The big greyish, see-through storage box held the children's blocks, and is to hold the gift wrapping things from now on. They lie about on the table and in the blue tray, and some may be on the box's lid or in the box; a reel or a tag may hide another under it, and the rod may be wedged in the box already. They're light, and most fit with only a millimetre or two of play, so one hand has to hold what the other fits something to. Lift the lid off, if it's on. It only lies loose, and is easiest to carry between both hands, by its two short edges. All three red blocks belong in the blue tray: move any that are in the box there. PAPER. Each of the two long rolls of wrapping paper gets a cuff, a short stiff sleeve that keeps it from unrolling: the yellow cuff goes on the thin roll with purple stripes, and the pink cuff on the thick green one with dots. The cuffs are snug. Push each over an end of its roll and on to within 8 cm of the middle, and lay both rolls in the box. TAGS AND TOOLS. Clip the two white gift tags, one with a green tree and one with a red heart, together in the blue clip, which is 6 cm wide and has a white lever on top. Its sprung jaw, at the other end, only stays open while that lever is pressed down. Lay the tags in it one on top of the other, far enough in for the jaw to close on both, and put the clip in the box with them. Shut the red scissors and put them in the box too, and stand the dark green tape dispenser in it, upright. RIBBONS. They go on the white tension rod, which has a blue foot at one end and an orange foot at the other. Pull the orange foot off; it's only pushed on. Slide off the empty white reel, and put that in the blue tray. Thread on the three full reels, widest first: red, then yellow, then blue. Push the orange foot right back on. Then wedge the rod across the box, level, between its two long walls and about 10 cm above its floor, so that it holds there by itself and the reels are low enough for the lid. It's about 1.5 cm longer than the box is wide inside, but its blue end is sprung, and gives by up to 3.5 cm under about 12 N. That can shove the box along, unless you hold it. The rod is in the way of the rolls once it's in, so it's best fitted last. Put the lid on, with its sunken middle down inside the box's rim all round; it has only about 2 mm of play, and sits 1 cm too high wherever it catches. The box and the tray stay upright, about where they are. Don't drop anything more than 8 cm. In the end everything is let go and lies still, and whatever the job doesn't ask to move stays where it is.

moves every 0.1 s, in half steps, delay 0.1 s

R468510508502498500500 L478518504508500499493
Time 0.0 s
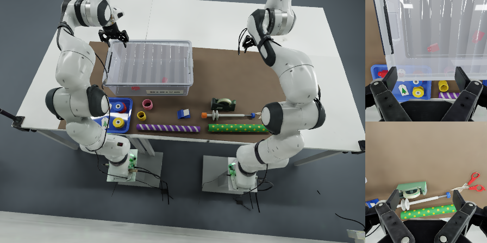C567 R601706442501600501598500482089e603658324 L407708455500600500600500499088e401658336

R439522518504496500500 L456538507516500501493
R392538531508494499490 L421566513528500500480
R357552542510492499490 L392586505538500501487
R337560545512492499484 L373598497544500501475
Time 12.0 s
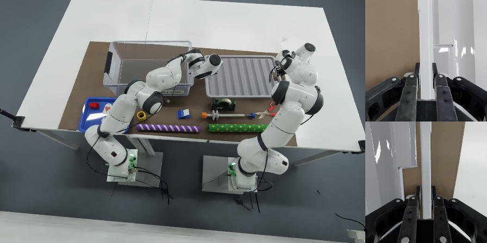C567 R688790472501598518600499501020e633686361 L546787469500591541600500501020e453704371

R498500496 L496518506
R498500496 L496508504
R498502496 L496502504
R498502496 L496498502
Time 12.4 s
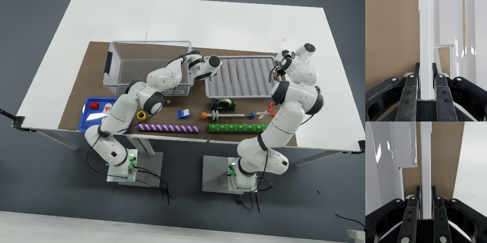C567 R688790472501598519600499501020e633686360 L546790469500592540600499501020e453706372

R496502496 L496498502
R496502496 L496498502
R496502494 L496498502
R496502494 L496498500
R496502494 L496500500
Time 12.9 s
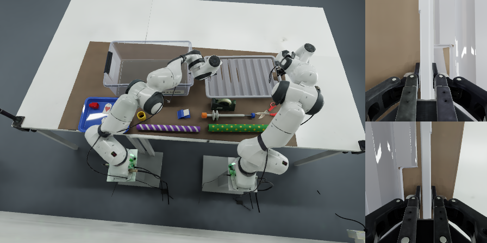C567 R688790472501598519600499501020e633686360 L546790470500591540600499501020e453706372

R496502494 L496500498
R496502494 L496500498
R498502494 L496500498
R498502494 L496500498
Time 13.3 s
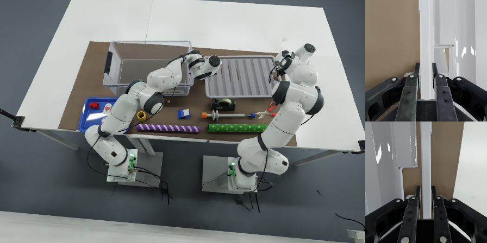C567 R688790472501598520600499501020e633686360 L546790470500591540600500501020e453706372

R498502494 L496500498
R498502494500500502524 L496500498500502500523
R498502494500500502524 L496500498500502500523
R498502494500500502524 L496500498500502500523
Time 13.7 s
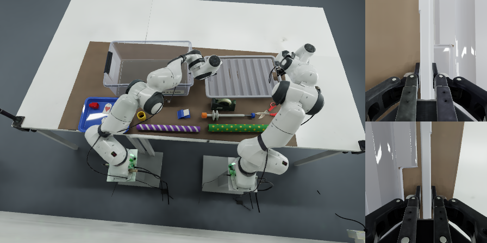C567 R688791472501598520600499500030e633686360 L546790470499592540600500501027e453706372

R496498494500500502514 L500500498500502498516
R496492498 L508498493
R494488502 L511498491
R496488502 L511498491
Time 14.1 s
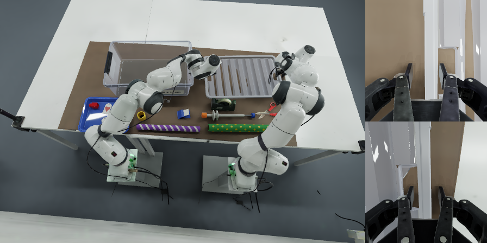C567 R688792471500598520600500500044e633686360 L545790470499592540600501501043e453706372

R498488500 L509498491
R500490500 L506498494
R500492498 L502498496
R500496498 L498496498
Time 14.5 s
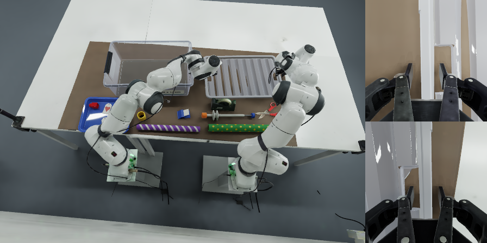C567 R687790472500598521600500500044e633686360 L546790470500592540600500500043e453706372

L496496498
R500502496 L496496500
hold
hold
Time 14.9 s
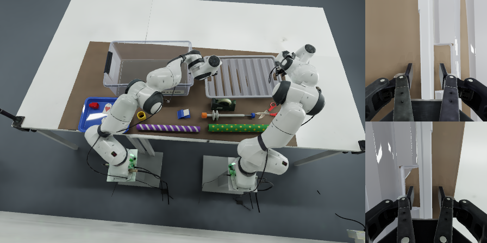C567 R687790471500598520600500500044e633685360 L546790469500591540600500500043e453705372

hold
hold
hold
hold
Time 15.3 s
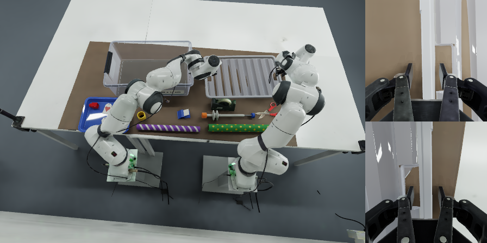C567 R687790471500598520600500500044e633685359 L545790470500592540600500500043e452705372

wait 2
R500468494500502500500 L502470494
R497436486498504500500 L503440488
R482428437492526505508 L503392484500500498500
R466430390487548509508 L500354478500500496500
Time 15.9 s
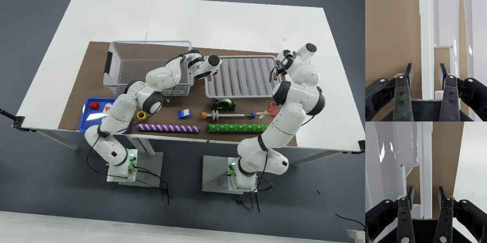C567 R687785470499598519600501499044e632682357 L546784470502591542600498500043e451702371

R449456347481568511515 L496332474498502494500
R436478322477576514508 L490324475496506494500
R427494313477580514514 L464336474492508495500
R425500311477582514507 L440350474490508495500
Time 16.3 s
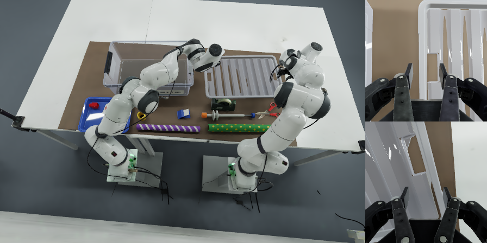C567 R681779449496600509594507466060e626672347 L547757469506590544600493500043e447692367

R427502313477582512514 L396388469486508497500
R429502314477582512508 L363420461484508499500
R429500318477582512515 L334458451480506503500
R431500318477582512507 L324480446480506505500
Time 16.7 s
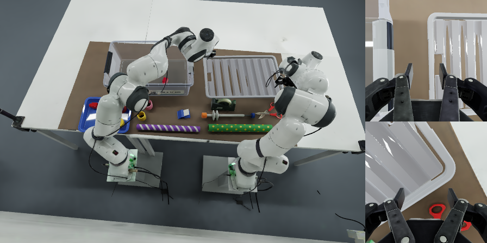C567 R672780424490599499572507431074e620663333 L530740468508592539600491500043e436679362

R432504324479580511513 L322494442482506505500
R432508330481578511507 L326498442482506503500
R441526370486560507508 L328498442482506503500
R452542407490544503500 L332496443484508501500
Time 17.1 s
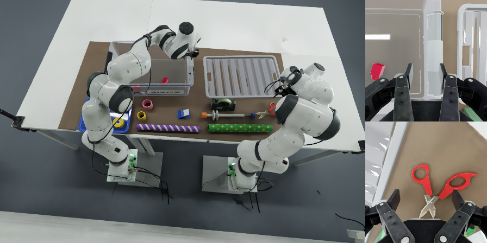C567 R663781400481598493542501409088e615658321 L503739463506595531600494501043e422667352

R468536448496526500500 L334492447486508501500
R484526477500518498500 L334490449486506501500
R498514494502512496500 L336488451486506501500
R504506500502510494500 L338486451486506501500
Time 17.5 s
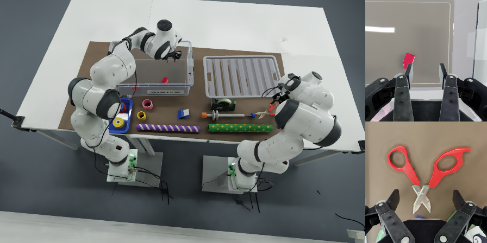C567 R659785393478597492535500406089e614657317 L476739458504597524600495502043e412660340

R504502500502510494500 L338486451484508501500
R504502500502508494500 L340484449484508501500
R502502498502506496500 L342484451484508501500
L346482452484506501500
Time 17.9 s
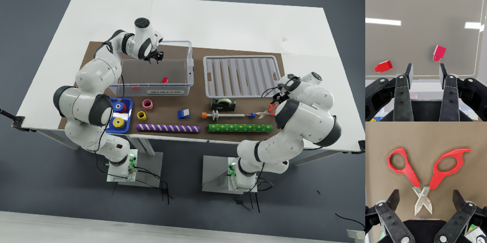C567 R659785394479598493532500405089e614657316 L449738454502598517600498502043e406657331

R500498496 L349482454484506499500
R500498496 L353482456484508499500
L353482458484508497500
L353482458484508497500
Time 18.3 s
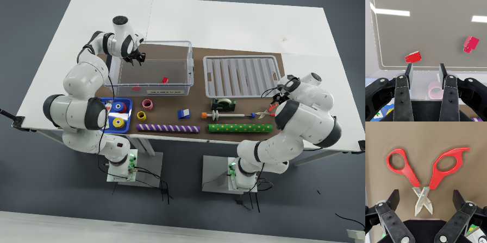C567 R659785393480598494531500405089e613657316 L422737448500600510600500503043e402656324

L359480462484508497500
L365480465486508497500
L392480471488508499500
L416482478490508499500
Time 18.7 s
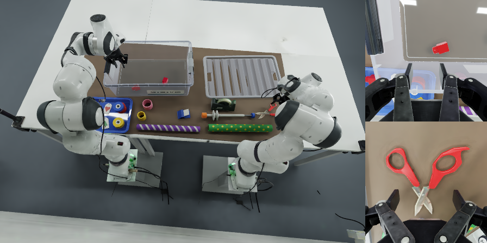C567 R659785393480598494531501405089e613656315 L399737443500600503600500504043e399656322

L455482487492508501500
L484482495496510500500
L500480502498510500500
L506480504498510500500
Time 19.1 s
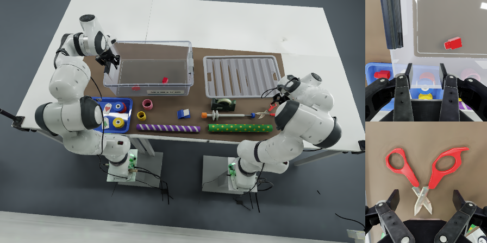C567 R659785393480598494531500405089e613656315 L392737441500600501600499504043e398656321

L506480504498510500500
L506480504498510500500
L506482504498508500500
L506486504
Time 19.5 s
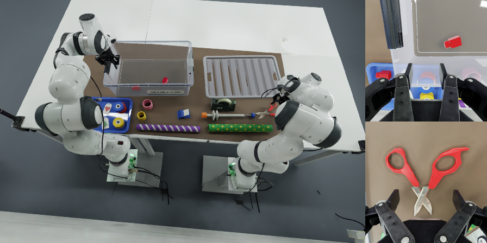C567 R659785393480598494531500405089e613656315 L393735441500600500600500501043e398656321

L504494504
L502500504
L500506504
L498506504
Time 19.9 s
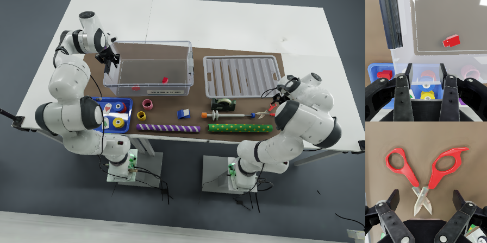C567 R659785393480598494531500405089e613656315 L393734441500600500600500499043e399656321

L498506504
L498506504
L498504504
L498502504
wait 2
